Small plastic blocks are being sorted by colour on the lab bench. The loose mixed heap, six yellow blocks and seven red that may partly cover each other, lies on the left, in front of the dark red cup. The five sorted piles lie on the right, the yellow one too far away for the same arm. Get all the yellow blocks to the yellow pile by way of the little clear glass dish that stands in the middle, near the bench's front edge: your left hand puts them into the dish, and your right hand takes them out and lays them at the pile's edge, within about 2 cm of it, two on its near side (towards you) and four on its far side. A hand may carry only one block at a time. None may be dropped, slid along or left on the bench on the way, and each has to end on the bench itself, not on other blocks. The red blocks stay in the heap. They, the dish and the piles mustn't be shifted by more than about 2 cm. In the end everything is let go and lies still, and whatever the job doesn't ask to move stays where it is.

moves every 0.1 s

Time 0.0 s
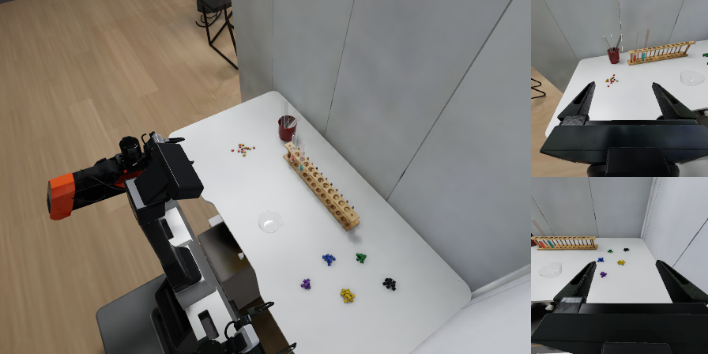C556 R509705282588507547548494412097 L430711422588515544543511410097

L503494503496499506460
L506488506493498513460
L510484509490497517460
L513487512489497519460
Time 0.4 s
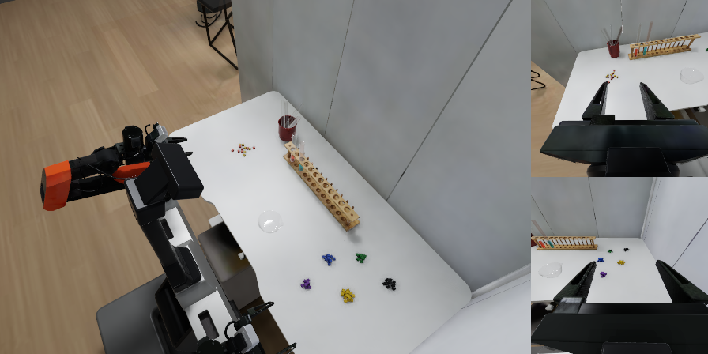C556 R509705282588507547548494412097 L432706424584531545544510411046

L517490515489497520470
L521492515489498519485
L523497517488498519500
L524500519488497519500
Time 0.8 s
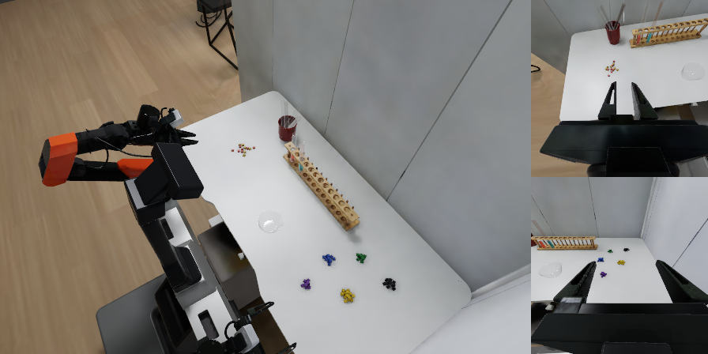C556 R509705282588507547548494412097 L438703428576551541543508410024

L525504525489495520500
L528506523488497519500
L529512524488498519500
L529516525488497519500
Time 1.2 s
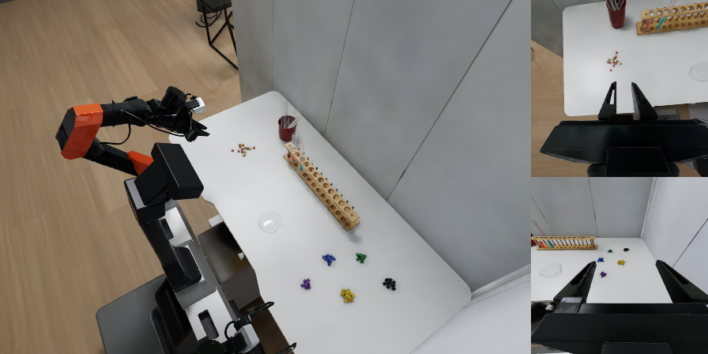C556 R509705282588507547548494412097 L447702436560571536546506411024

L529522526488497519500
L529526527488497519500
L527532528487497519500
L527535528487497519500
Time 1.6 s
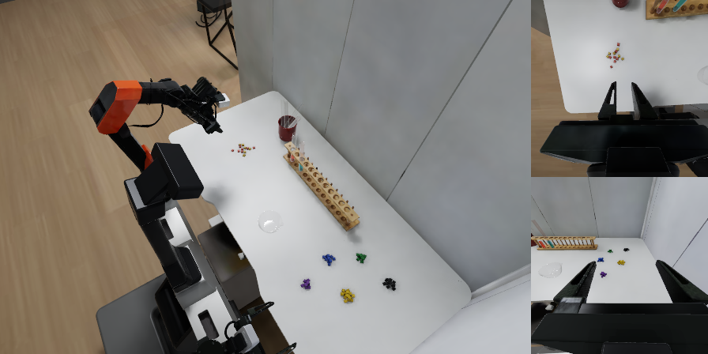C556 R509705282588507547548494412097 L458710446539588525548504412024

L524541527487497519500
L523545526487497519500
L519549524488497518500
L517551522488497517500
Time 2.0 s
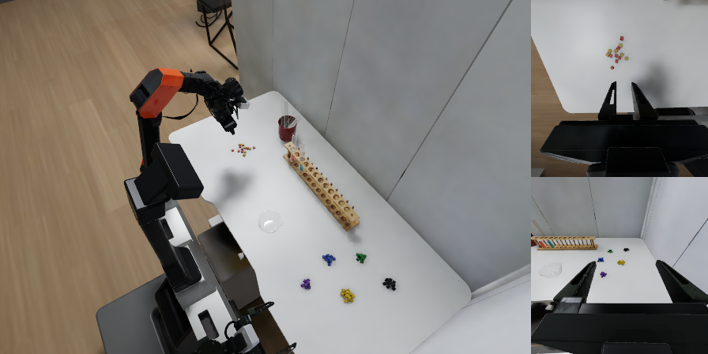C556 R509705282588507547548494412097 L466723454519597513550502413024

L511552519489497516500
L509551518489497515500
L505541512491498512500
L503531509494498509500
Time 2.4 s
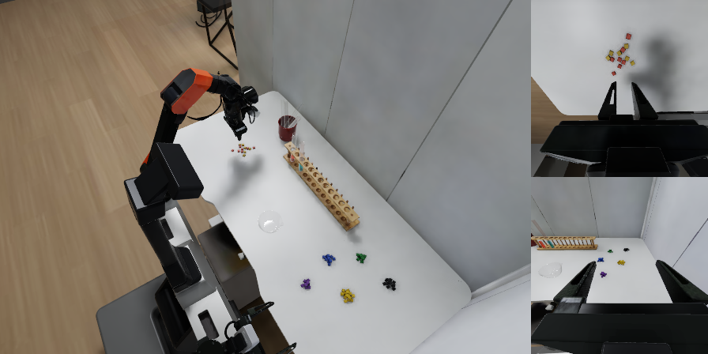C556 R509705282588507547548494412097 L470738459503600502552500415024

L500518504497499505500
L500508503
L499503502
L499501502
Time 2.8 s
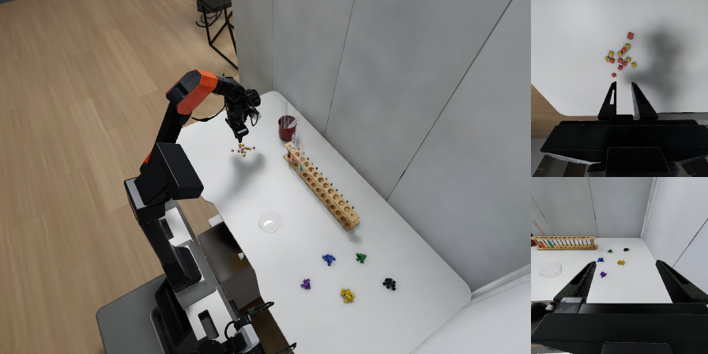C556 R509705282588507547548494412097 L470741460500600500553500415024

L500501502
L500501502
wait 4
L504506496500489500493
L508512491500478500493
L510521485499476500495
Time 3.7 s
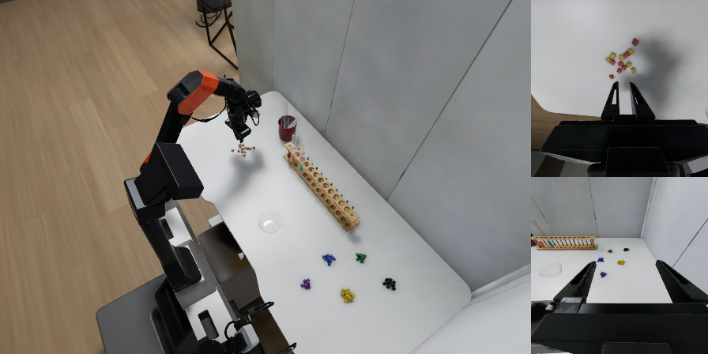C556 R509705282588507547548494412097 L472744459501600501570500429018

L512526480499476501500
L507527485499476501500
L503525491499476501500
L499516496499486501500
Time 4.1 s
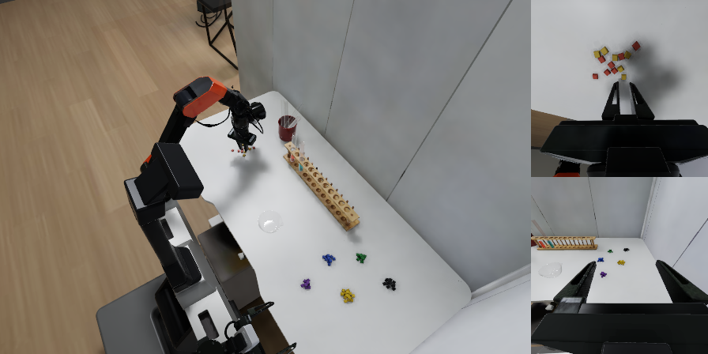C556 R509705282588507547548494412097 L475752455501600501590500456017

L499507497499497501500
L500502498
hold
hold
L500502499
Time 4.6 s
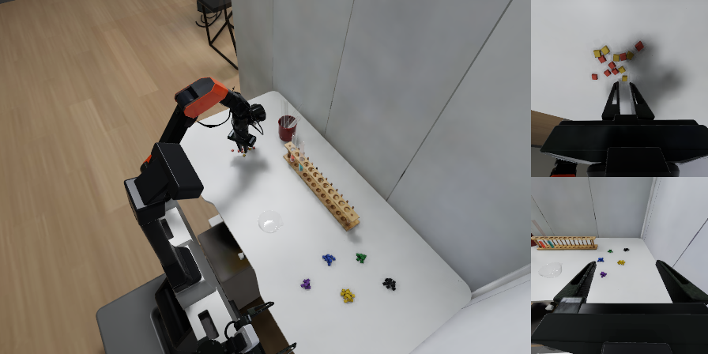C556 R509705282588507547548494412097 L474754455500600500591500458017

L501505498
L500505498
L499507498
L500508498
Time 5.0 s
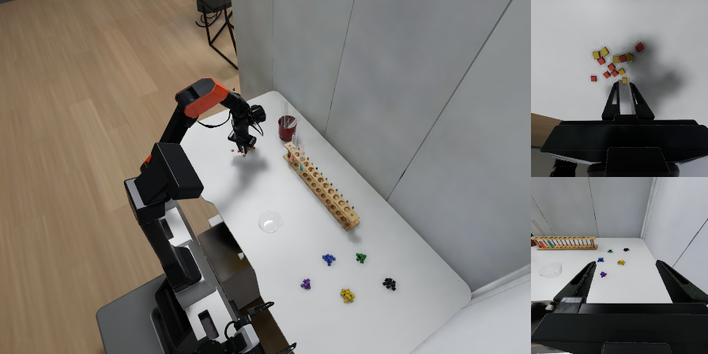C556 R509705282588507547548494412097 L474755455501600501591500458017

L500507498
L500507498
L500508498
L500507498
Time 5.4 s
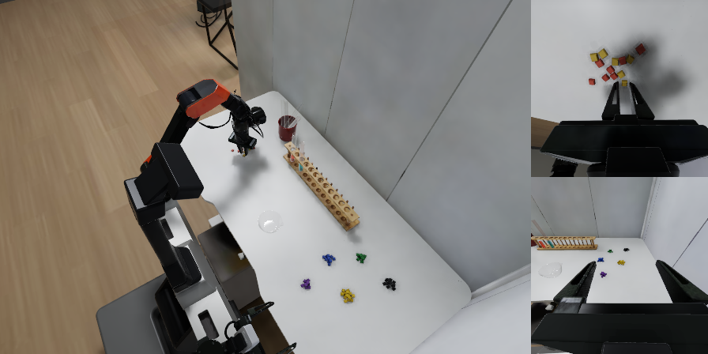C556 R509705282588507547548494412097 L475757455501600501591500458017

L499505498
L500504498
L500503499
L500504498
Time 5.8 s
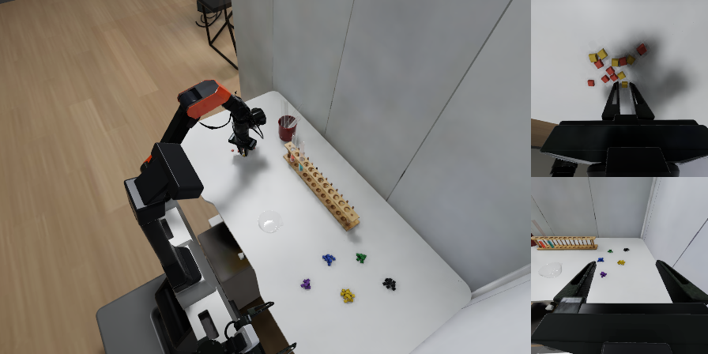C556 R509705282588507547548494412097 L475759455500600501591500458017

L500504499
L500504498
L500503498
L500500500
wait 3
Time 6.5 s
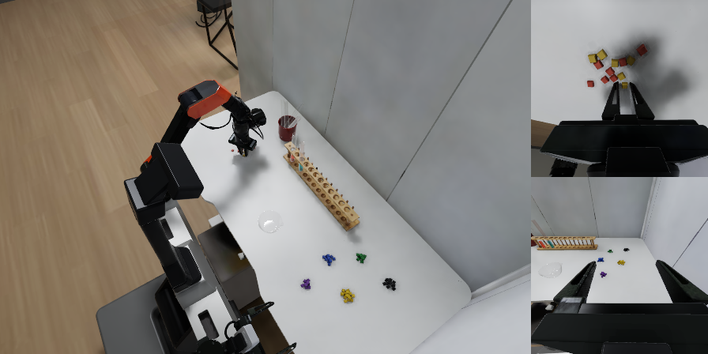C556 R509705282588507547548494412097 L475759455500600500591500458017

L500501499500500500489
L500501499500500500489
L500500500500500500494
hold
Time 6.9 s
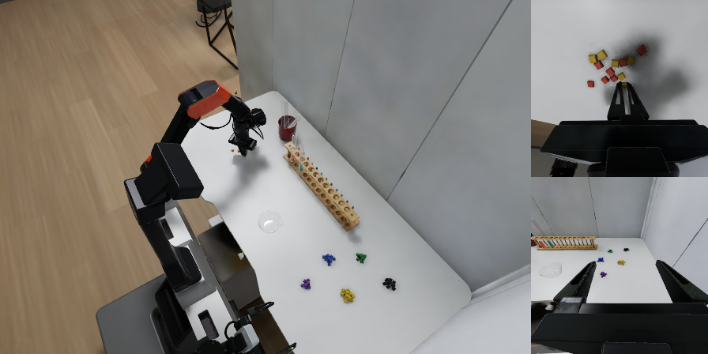C556 R509705282588507547548494412097 L475759455500600501591500458007

hold
hold
L500491499
L500483499
L506471487500509499500
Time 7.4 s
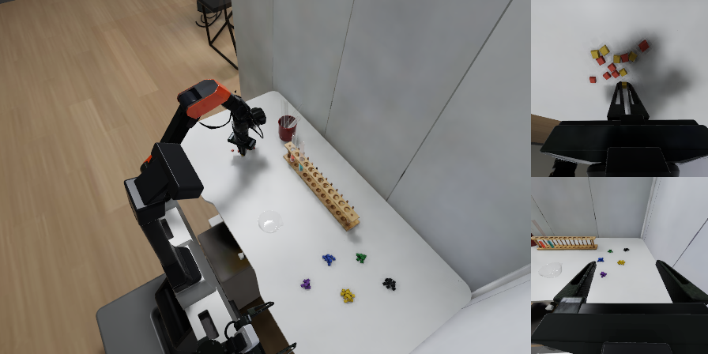C556 R509705282588507547548494412097 L474758454498600499591501458007

L511463475501518498500
L518471454501526498500
L523483440501529498500
L524491431500531499500
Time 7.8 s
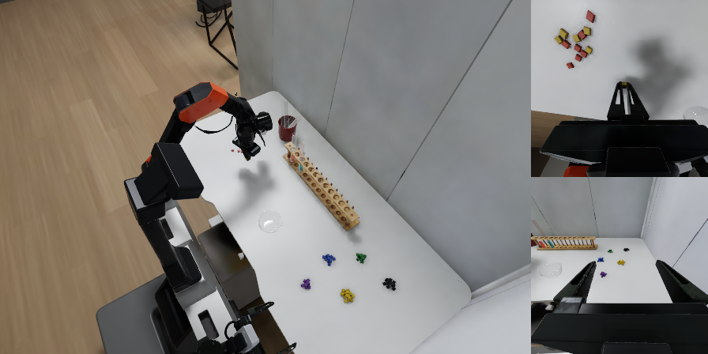C556 R509705282588507547548494412097 L480748440501600500575500434007

L521495429500531500500
L521496430500531500500
L522496430500531500500
L522497430500531500500
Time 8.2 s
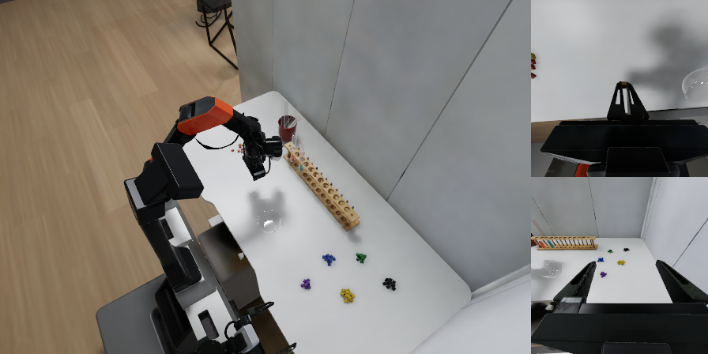C556 R509705282588507547548494412097 L488746412500600500538500407007

L521498430500531500500
L521499430500531500500
L521499430500530500500
L519501436500529501500
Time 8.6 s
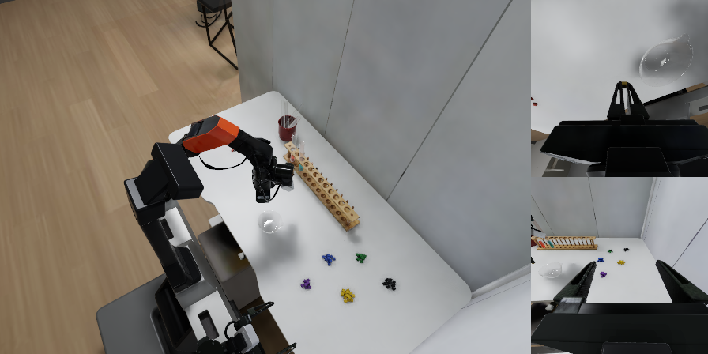C556 R509705282588507547548494412097 L495744389501600500503500400007

L517504441501529501500
L512509457501517501500
L508513470500506501500
L502510486
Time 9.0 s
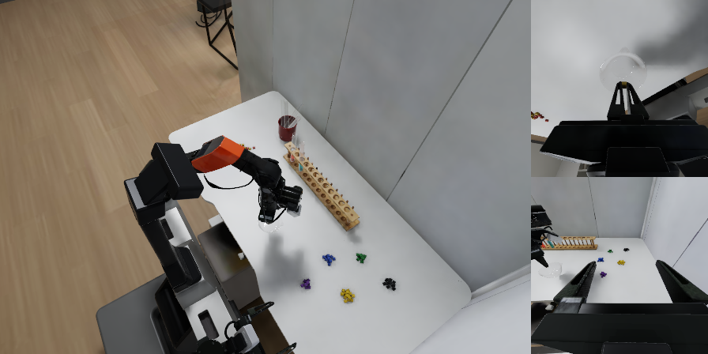C556 R509705282588507547548494412097 L500746371500600500477500403007

L501505496
hold
hold
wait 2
L501506501
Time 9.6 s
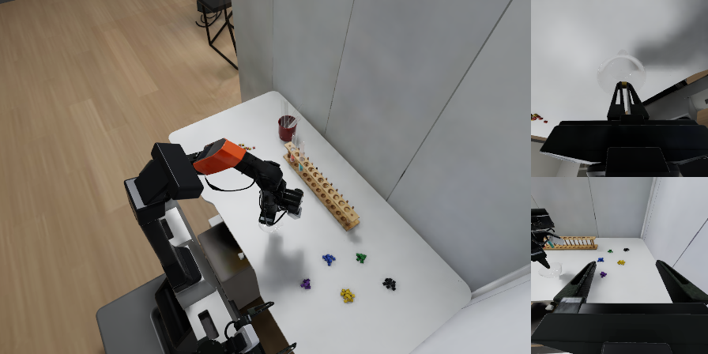C556 R509705282588507547548494412097 L501747371500600500477500403007

L502514502
L501520502
L500522503
L499520502
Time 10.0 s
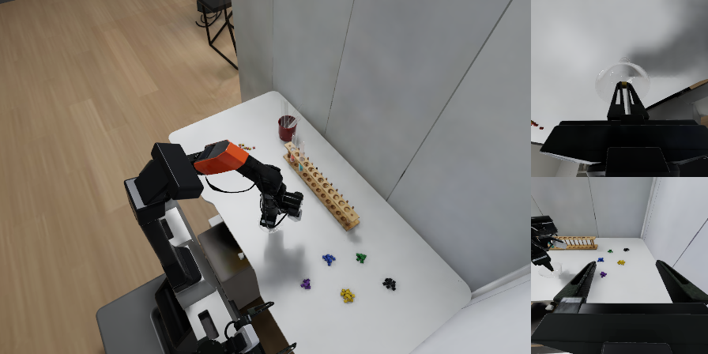C556 R509705282588507547548494412097 L501753371500600500478500403007

L499517502
L500512501
L499509501
L500505501
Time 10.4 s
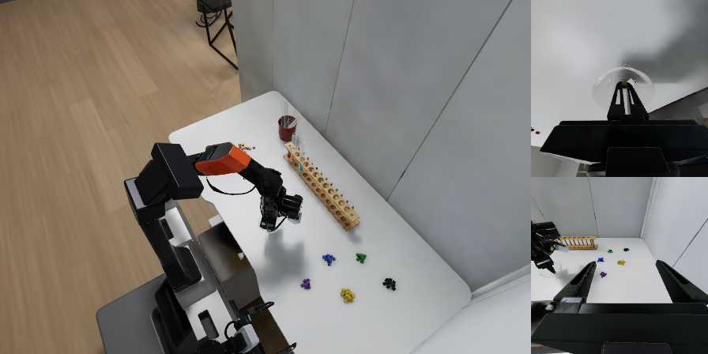C556 R509705282588507547548494412097 L501757371500600500478500403007

L500503501
hold
hold
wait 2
R500500500500500500460 L500501501500500500506
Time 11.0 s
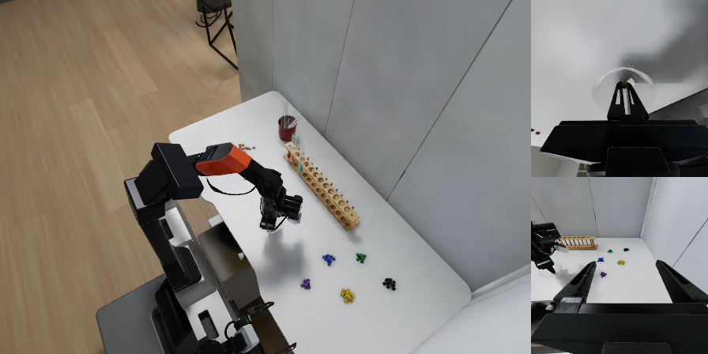C556 R509705282588507547548494412091 L501758371500600500477500403007

R500500500500500500460 L500500500500500500506
R500500500500500500460
R500500500500500500460
R500500500500500500466
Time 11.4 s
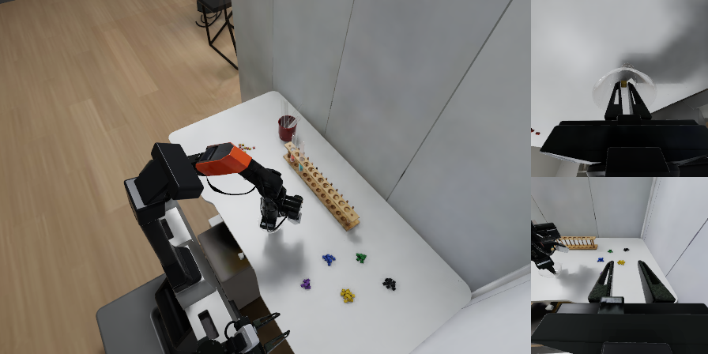C556 R509705282588507547548494412038 L501758371500600500478500403012

R500500500500500500481
R500500500500500500495
hold
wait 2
R501490507497497506500 L500491500
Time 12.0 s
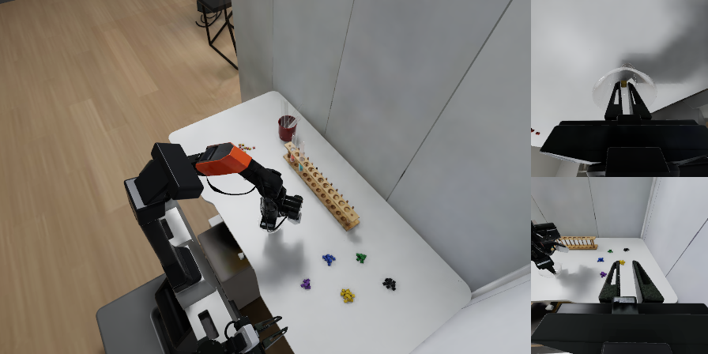C556 R509705282588509548548494413020 L501758371499600500478500403012

R502480514493493511500 L500482500
R506472521491491514500 L498469511500498499500
R508474524491491514500 L495460523500496498500
R510478527490492514500 L490470545500493498500
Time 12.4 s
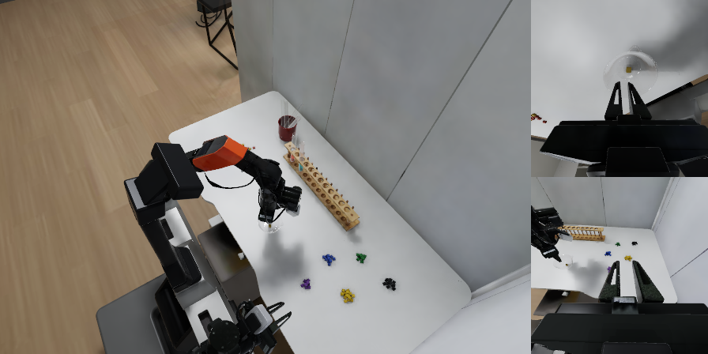C556 R511697289580526554557493418020 L499750374498600501479500402012

R511480529489491514500 L485485562500492498500
R514483532489492513500 L481495572500491499500
R514486536489492513500 L479497573500491499500
R512491542489490513500 L480497572499491499500
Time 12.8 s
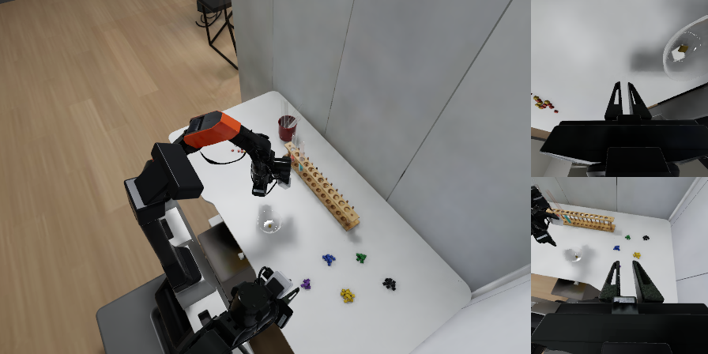C556 R516690302565550557569494427020 L492748402498600501487500401012

R513494543488491513500 L480498571499490499500
R512500545488491513500 L480499572500490499500
R511503547488491512500 L479500572500490499500
R509510548487491511500 L479501572500490499500
